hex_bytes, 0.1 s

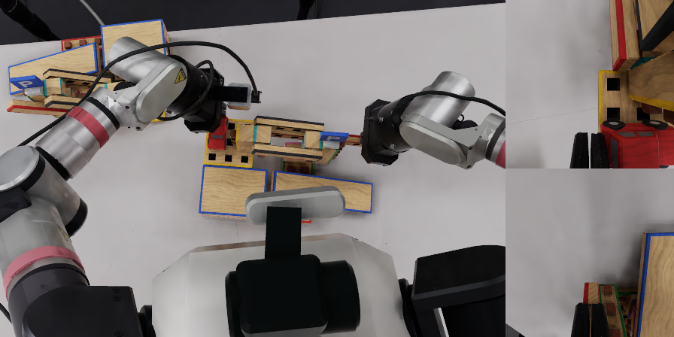R 221 1119 235, -26 97 3, -12 0 -99, 0. L -67 1100 289, 41 91 -3, -6 0 -100, 0. Camera 1224, 0 99 15, 100 0 0

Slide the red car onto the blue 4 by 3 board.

800800800800800800FFF7FD83C7FE800800800FFF
